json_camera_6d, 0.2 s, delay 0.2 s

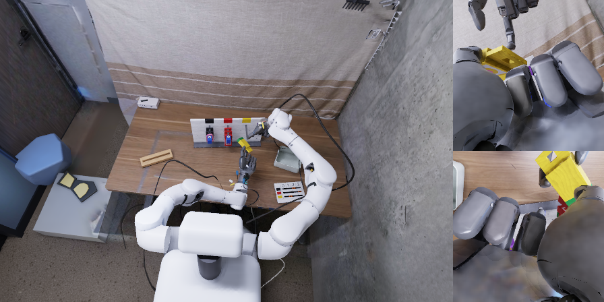R 139 -76 1372, -61 59 52, -50 22 -84, 51, tips -27 -133 239, -24 -190 239, -4 -138 138, 19 -142 130, 32 -145 124. L 114 -23 1390, 16 -91 -37, 52 -24 82, 42, tips -52 142 230, -50 193 231, -18 138 131, 4 142 127, 23 144 123. Camera 1394, 2 -54 -84
{"right": {"position": [0.139, -0.076, 1.372], "rotation": [0.615, 0.772, -0.160, -0.498, 0.222, -0.838], "gripper": 0.051, "thumb": [-0.027, -0.133, 0.239], "index": [-0.024, -0.190, 0.239], "middle": [-0.004, -0.138, 0.138], "ring": [0.019, -0.142, 0.130], "little": [0.032, -0.145, 0.124]}, "left": {"position": [0.114, -0.023, 1.390], "rotation": [0.837, 0.326, -0.439, 0.522, -0.239, 0.818], "gripper": 0.042, "thumb": [-0.052, 0.142, 0.230], "index": [-0.050, 0.193, 0.231], "middle": [-0.018, 0.138, 0.131], "ring": [0.004, 0.142, 0.127], "little": [0.023, 0.144, 0.123]}}

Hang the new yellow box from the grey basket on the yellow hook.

{"right": {"position": [0.181, -0.048, 1.382], "rotation": [0.560, 0.821, -0.114, -0.487, 0.215, -0.847], "gripper": 0.054, "thumb": [-0.027, -0.133, 0.239], "index": [-0.024, -0.190, 0.239], "middle": [-0.004, -0.138, 0.138], "ring": [0.019, -0.142, 0.130], "little": [0.032, -0.145, 0.124]}, "left": {"position": [0.115, -0.025, 1.396], "rotation": [0.810, 0.224, -0.541, 0.580, -0.175, 0.796], "gripper": 0.000, "thumb": [-0.052, 0.142, 0.230], "index": [-0.050, 0.193, 0.231], "middle": [-0.018, 0.138, 0.131], "ring": [0.004, 0.142, 0.127], "little": [0.023, 0.145, 0.123]}}
